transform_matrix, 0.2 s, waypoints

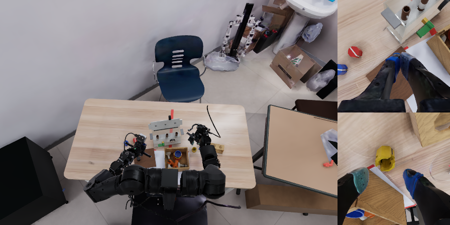R 314 -149 59, -10 6 -99, -53 -85 0, 44. L 268 168 165, 63 -32 -71, -45 -89 0, 0. Camera -176 15 1324, 50 2 -86, 4 -100 1
right matrix: 0.839 -0.534 -0.105 0.314 -0.530 -0.846 0.063 -0.149 -0.122 0.003 -0.993 0.059; gripper: 0.044
left matrix: 0.631 -0.453 0.630 0.268 -0.320 -0.891 -0.321 0.168 0.707 0.001 -0.708 0.165; gripper: 0.000

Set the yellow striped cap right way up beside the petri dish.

right matrix: 0.838 -0.534 -0.113 0.314 -0.529 -0.845 0.078 -0.146 -0.137 -0.006 -0.991 0.060; gripper: 0.045
left matrix: 0.630 -0.452 0.631 0.268 -0.318 -0.892 -0.321 0.168 0.708 0.002 -0.706 0.165
